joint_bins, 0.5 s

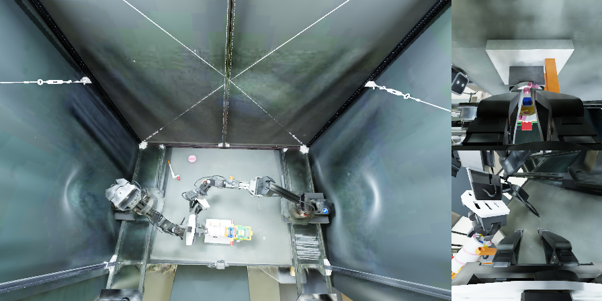R joints -12 53 -32 67 60 -71, -43 174 79, -73 48 -49, 68 61 -41, 32. L joints -33 3 48 91 22 65, -148 90 85, -2 -71 -71, 100 -3 1, 8. Camera -196 16 1252, 43 -2 -90, 1 -100 3

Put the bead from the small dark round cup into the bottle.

128 128 128 128 128 128 130 131 134 123 135 126 123 0
